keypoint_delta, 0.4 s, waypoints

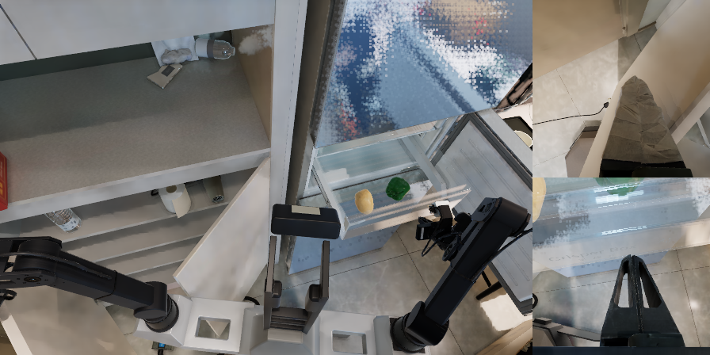R 509 948 476, -9 59 80, 99 0 11, 0. L -666 842 162, -48 87 8, 17 1 98, 0. Camera 1098, 1 83 56, 100 -1 0

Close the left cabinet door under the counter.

R500500500500500500500500500 L548503550510502515504503517
